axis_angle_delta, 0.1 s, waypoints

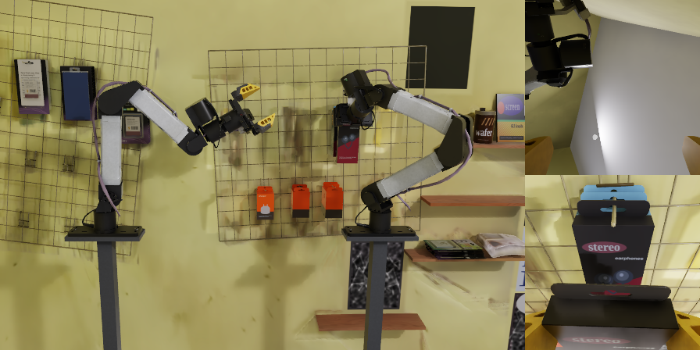R 205 -340 507, 94 1 -35, 2 -100 1, 65. L 70 -57 570, 7 -87 49, 30 49 82, 86. Camera -1370 -4 667, 98 -4 -21, -3 -100 1

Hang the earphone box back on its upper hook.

right position: 1.6 0.0 0.4; rotation: 0.09 0.25 -0.96 0.1; gripper: 5.4
left position: 0.0 -0.1 0.0; rotation: -0.03 -1.00 -0.05 0.5; gripper: 8.6
